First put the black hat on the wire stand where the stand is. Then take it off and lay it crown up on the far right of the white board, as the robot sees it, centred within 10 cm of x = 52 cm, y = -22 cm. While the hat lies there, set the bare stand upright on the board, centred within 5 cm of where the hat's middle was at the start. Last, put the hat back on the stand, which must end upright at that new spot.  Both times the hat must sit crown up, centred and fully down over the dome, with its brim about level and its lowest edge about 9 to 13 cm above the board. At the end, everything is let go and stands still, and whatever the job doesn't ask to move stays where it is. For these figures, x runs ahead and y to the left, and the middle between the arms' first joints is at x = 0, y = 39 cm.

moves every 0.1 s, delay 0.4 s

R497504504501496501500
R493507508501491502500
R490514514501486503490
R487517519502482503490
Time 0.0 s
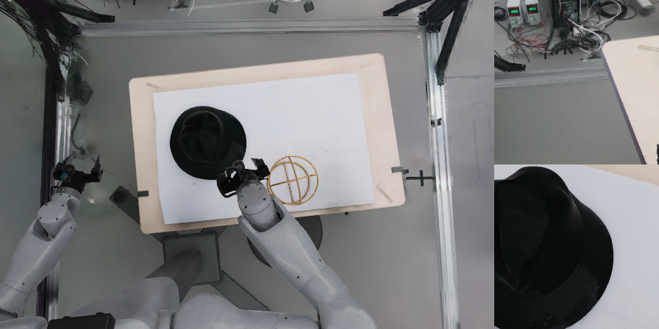C584 R497772279480583553592498539082e554688187 L370805289501559581600503496083e339749166

R485519521502480504487
R483519521502479504492
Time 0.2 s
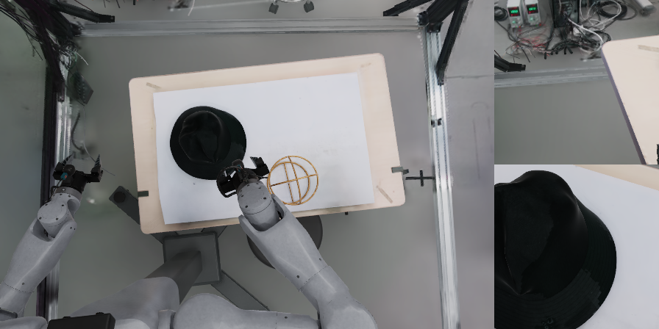C584 R495773280475581552589498545082e554689189 L370805289501559581600503496083e339749166

R483519523502480504488
R482519523502480505492
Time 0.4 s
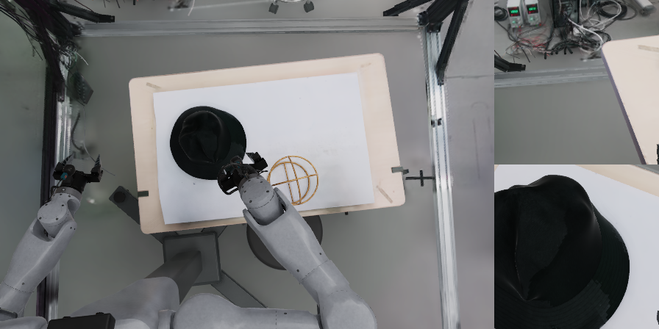C584 R493776284466580549582499557073e554693193 L370805289501559581600503496083e339749166

R482518523503479505488
R482517524503479504492
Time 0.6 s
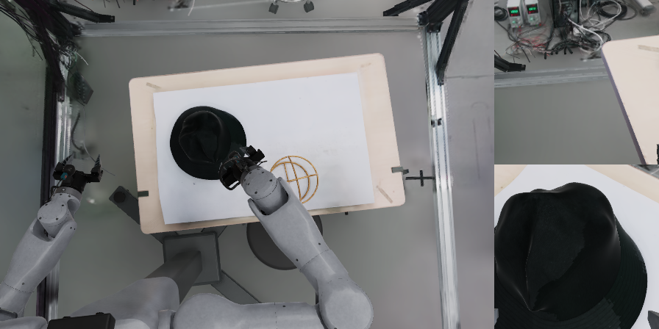C584 R490780288457579544572500570066e553698198 L370805289501559581600503496083e339749166

R483516522502481504490
R483515521502483504494
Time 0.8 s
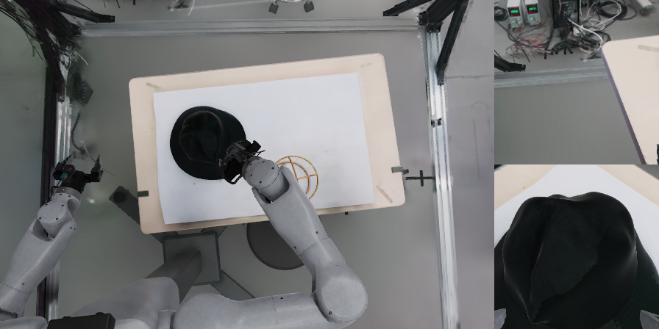C584 R487783291450577540563501578061e552702202 L370805289501559581600503496083e339749166

R487511516502488503494
R490508512501492502500
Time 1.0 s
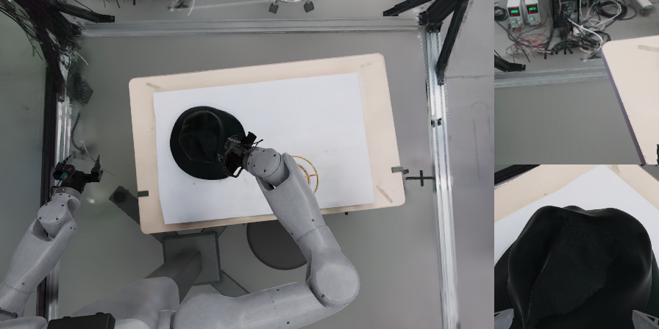C584 R483787296440574530546501589052e549710210 L370805289501559581600503496083e339749166

R495504506501496501500
R498501503
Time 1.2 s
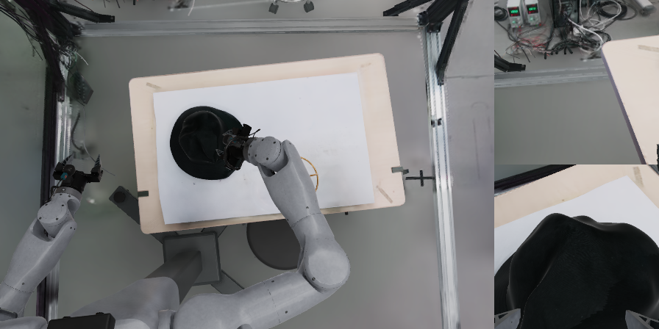C584 R480790300435572523534501594046e545714216 L370805289501559581600503496083e339749166

hold
hold
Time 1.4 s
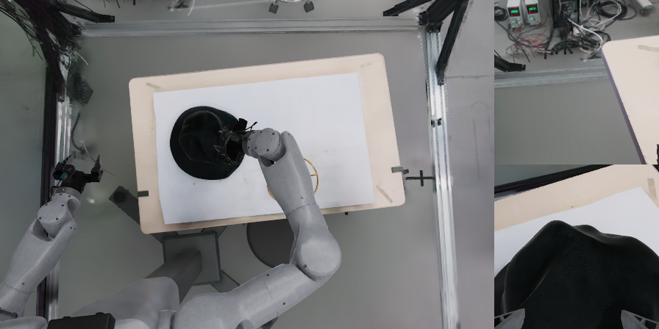C584 R479792301433571521530500595044e542717219 L370805289501559581600503496083e339749166

hold
R494507501
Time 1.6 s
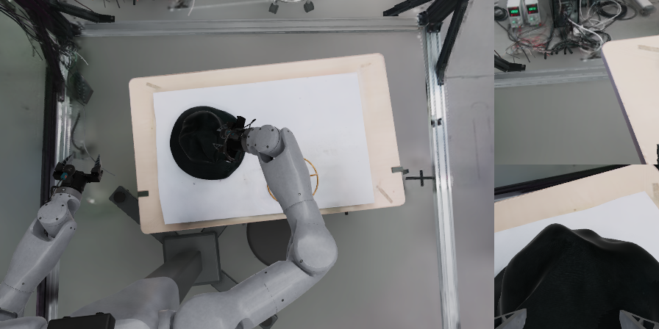C584 R478792302432571520528500596043e541718221 L370805289501559581600503496083e339749166

R488514503
R477525504
R470532506
R469531504
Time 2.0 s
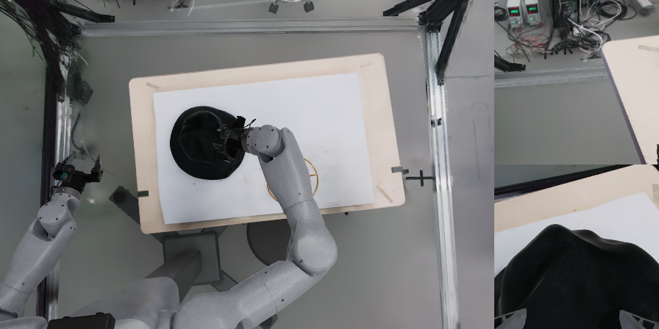C584 R477793303432571520528499596043e541718221 L370805289501559581600503496083e339749166

R473526504
R481519503
